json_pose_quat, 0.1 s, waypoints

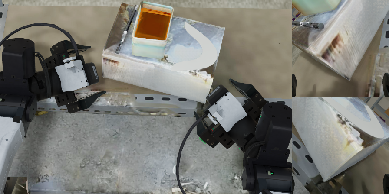R 455 -158 301, 82 46 -35, 58 -65 49, 98. L 500 111 298, 59 -72 -36, -78 -40 -48, 98. Camera -24 6 1119, 50 -2 -87, 7 -100 6
{"right": {"position": [0.455, -0.158, 0.301], "rotation": [0.010, 0.705, 0.419, 0.572], "gripper": 0.098}, "left": {"position": [0.500, 0.111, 0.298], "rotation": [0.096, 0.626, -0.537, 0.557], "gripper": 0.098}}

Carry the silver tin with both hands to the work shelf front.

{"right": {"position": [0.491, -0.149, 0.282], "rotation": [0.007, 0.712, 0.417, 0.565]}, "left": {"position": [0.535, 0.089, 0.286], "rotation": [0.097, 0.631, -0.534, 0.554]}}
